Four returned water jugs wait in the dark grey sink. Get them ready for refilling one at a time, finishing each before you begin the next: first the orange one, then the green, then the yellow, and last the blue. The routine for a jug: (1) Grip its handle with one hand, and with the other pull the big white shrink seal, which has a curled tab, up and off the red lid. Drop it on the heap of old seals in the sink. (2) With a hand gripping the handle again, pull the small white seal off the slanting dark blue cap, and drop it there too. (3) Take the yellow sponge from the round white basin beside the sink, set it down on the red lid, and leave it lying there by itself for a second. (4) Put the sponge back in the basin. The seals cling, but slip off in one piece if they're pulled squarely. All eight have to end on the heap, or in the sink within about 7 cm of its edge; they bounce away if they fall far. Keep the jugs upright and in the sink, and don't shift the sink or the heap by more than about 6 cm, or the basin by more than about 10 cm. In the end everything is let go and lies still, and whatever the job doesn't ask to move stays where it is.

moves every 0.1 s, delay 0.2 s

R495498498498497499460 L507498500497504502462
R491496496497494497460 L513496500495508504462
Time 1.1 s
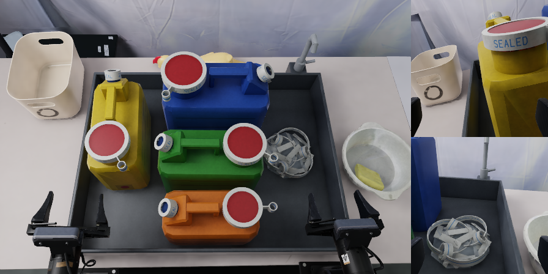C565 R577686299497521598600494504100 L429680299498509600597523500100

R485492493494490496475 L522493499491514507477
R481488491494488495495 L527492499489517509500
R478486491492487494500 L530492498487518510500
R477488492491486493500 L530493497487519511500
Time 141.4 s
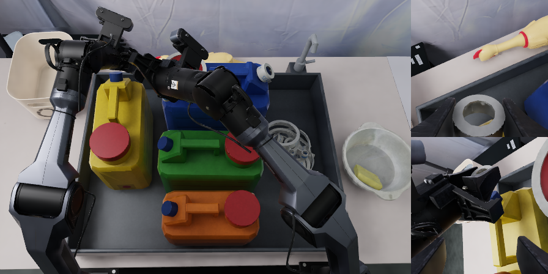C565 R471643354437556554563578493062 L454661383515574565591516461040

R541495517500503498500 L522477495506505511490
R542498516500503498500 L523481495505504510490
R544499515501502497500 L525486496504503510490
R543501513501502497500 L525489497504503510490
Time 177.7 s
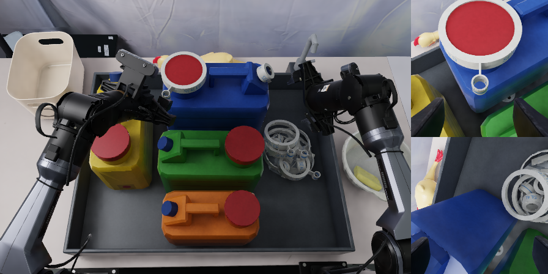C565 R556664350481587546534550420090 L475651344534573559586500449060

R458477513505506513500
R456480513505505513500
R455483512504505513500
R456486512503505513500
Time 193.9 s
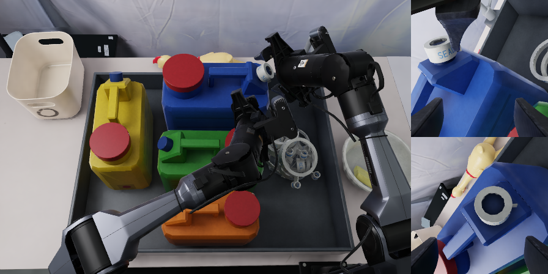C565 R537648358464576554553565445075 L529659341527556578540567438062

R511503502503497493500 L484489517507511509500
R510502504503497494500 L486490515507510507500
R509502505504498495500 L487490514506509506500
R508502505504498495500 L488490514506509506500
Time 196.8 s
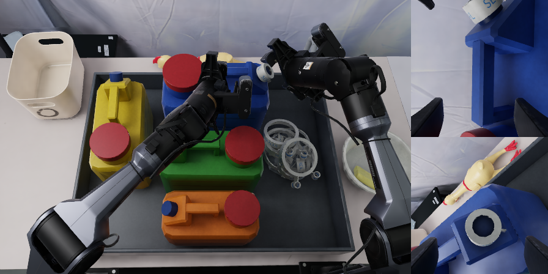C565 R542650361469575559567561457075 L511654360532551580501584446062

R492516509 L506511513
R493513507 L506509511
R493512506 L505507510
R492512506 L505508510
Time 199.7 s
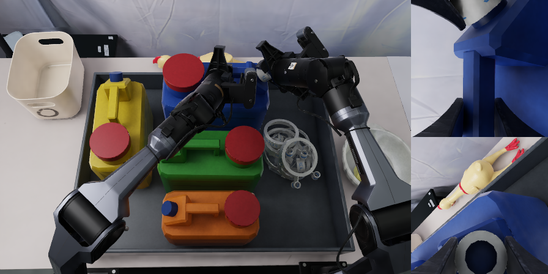C565 R538660368470575558567560457039 L515661369533552579500584445025

R511487498
R515483498
R520482497
R522481495501501499490
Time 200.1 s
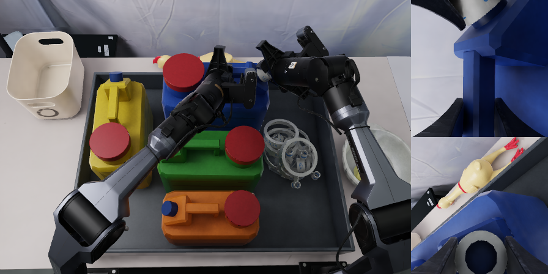C565 R538660368470576557568560457039 L515661369533552579500584445025

R528488488501500496490
R533494480500500493490
R531508474498499490490
R527519471496498489490
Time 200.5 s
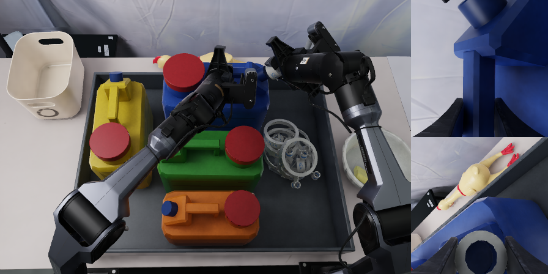C565 R543656367470576557567559456039 L515661369533552579500584445025

R523526471496497489490
R520528473497497489490
R518527475498497489490
R516527477498497489490
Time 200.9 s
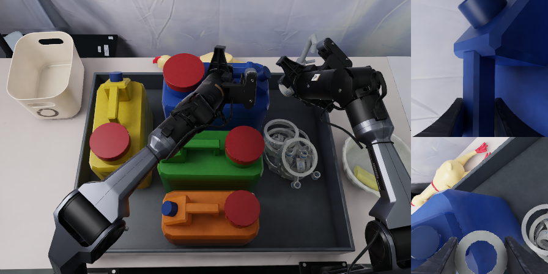C565 R552663357478582552575549455039 L515661369533552579500584445025

R514527477499496489490
R513528477499495490490
R512528477499495490490
R511528477498495490490
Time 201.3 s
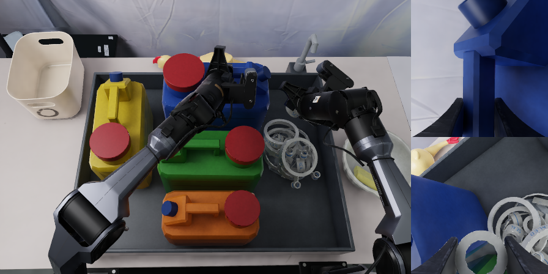C565 R558673349487587548581537455039 L515661369533552579500584445025

R511528477498495490490
R511529477498495490490
R511529477499495490490
R511528478499495491490
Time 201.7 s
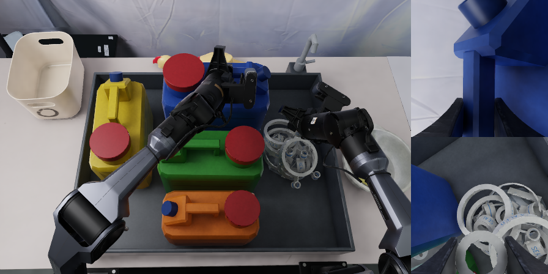C565 R562684341494590544587526458039 L515661369533552579500584445025

R507518486500497494490
R506516488500497495490
R505515489501498496490
R506515489500498496490
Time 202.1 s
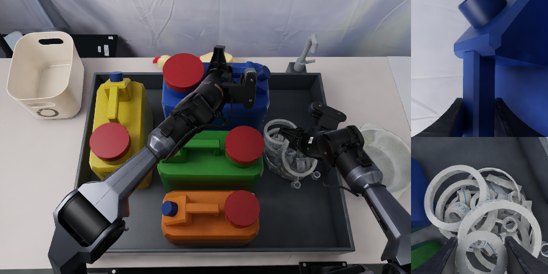C565 R565693334501591540591516462039 L515661369533552579500584445025

R505512491500498497490
R503510494
R502508495
R502508496501499499490
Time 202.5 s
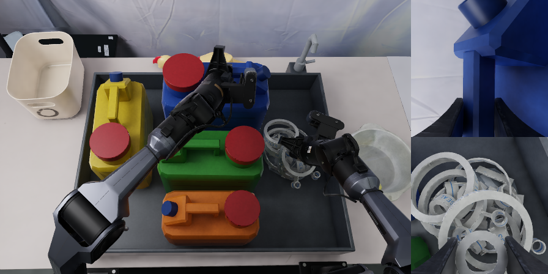C565 R566699331504592539593512464039 L515661369533552579500584445025

R502507496
R502506496501499499490
R501507496
R501506496501499499490
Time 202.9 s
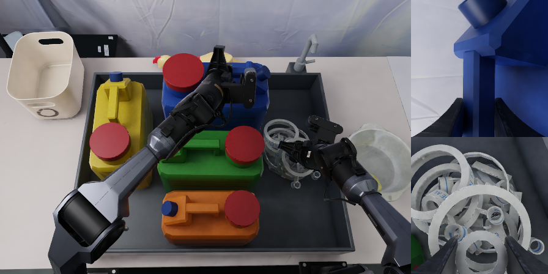C565 R567701330504592539593511465039 L515661369533552579500584445025

R501504498
hold
hold
hold
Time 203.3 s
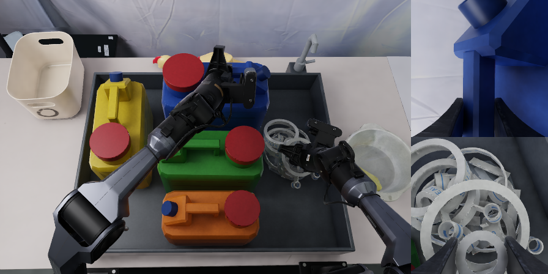C565 R568703329505592539594510466039 L515661369533552579500584445025

hold
hold
hold
hold
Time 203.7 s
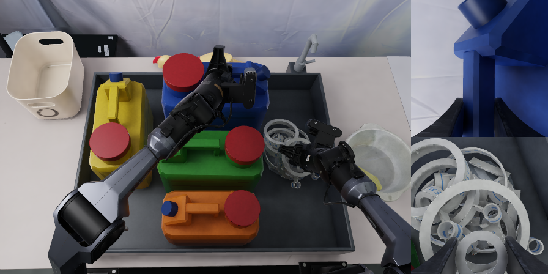C565 R568704329505592540594510466039 L515661369533552579500584445025

hold
hold
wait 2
R500500500499500500540 L500500500500500500538
R500500500500500500540 L500500500500500500538
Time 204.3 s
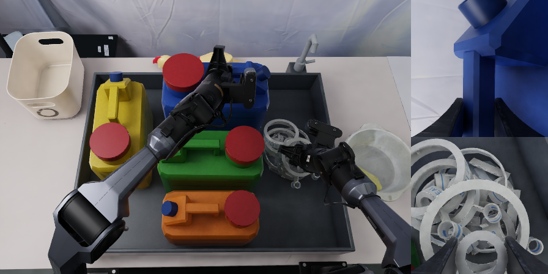C565 R568703329505592540594510466039 L515661369533552579500584445025

R500500500500500500540 L500499500500500500530
R500500500500501500525 L504497498501502500510
R500500500500500500509 L506497498
L505497498
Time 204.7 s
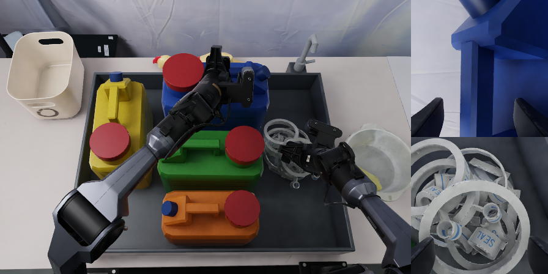C565 R568703329505592540594510466084 L513662370531553579501583444061

L505497498
L504497499
L503497499
R500495499 L501494494
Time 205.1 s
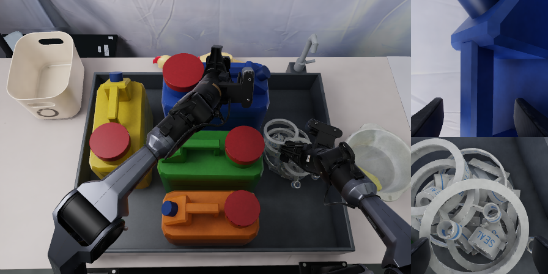C565 R568703329505591540593510466090 L513662370531553579500583444061

R500490498 L498492489
R500486498 L495490485
R500484498 L494491483
R505486497497501500500 L488488481500498500500
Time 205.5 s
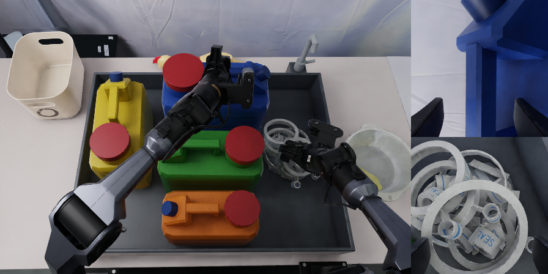C565 R568703328505591541593510466090 L513660369532552579500584445061

R510487495496502500500 L483486480499497499500
R518491494495503500500 L476483481499495499500
R524494493494505501500 L471481482499494499500
R529498493493505501500 L467482484500493499500
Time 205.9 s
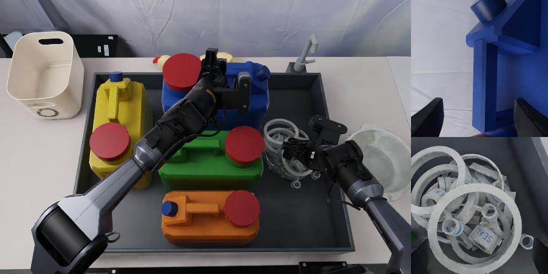C565 R568698328505592540594510466090 L511655362533550580501584446061

R530500493492505501500 L464483487500493499500
R532502493492505501500 L461485491501492500500
R532504492491505501500 L458487495501492500500
R533506492491506501500 L456489498501491500500
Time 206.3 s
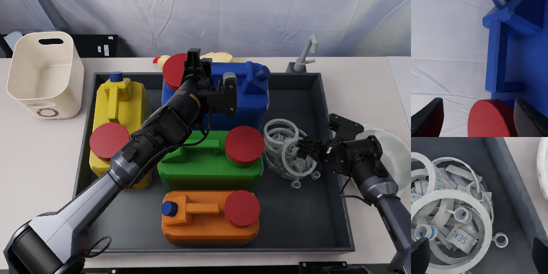C565 R578696326507594534591508460090 L502646356531548582506585448061

R533507492491506502500 L455490500501491500500
R533508492491505502500 L455491501501491500500
R533508492491505502500 L455491501502491500500
R532508491491505503500 L456491500502491500500
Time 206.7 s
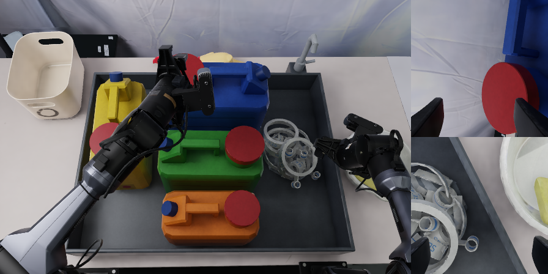C565 R589697325508596526588505454090 L489640354525545586512586451061

R532508491491505503500 L457491500502491500500
R532508491491505503500 L458491501503491500500
R531509491491505503500 L457491501503492500500
R531510491492505504500 L457490501504492500500
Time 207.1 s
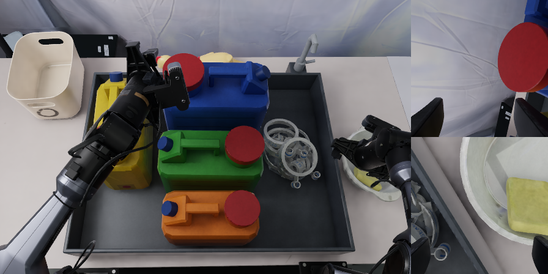C565 R600699323508598518586502448090 L475636354518542589518588455061

R529510491492504504500 L459490501504492500500
R519508494494503503500 L473494500502494499500
R515507495495502503500 L477495500502495499500
R513508495496502503500 L478496501501495499500
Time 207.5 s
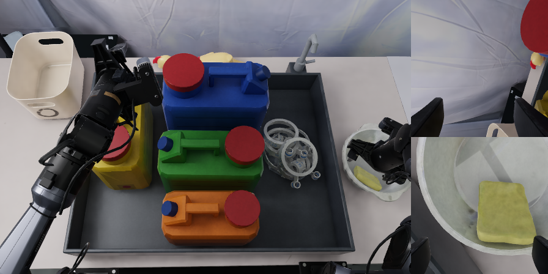C565 R610702321507599511583500444090 L461631353510538592522590461061

R513508495496502503500 L477496501501495500500
R510507495496502503500 L481497501501496500500
R507506496496501502500 L484498500501497500500
R505506497497501502500 L487500501501497499500
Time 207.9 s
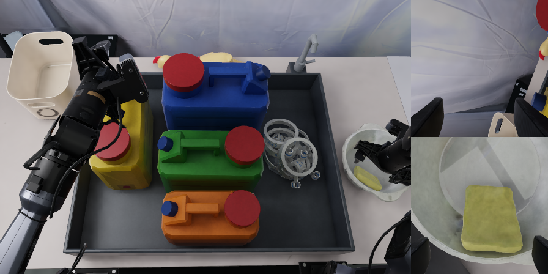C565 R615703320506599508582499443090 L455629353506536593524590464061

R504506497497501502500 L488500501
R504506497498501502500 L489500501500497499500
R503506497498501502500 L490500501
R503506498498501502500 L490500501501497500500
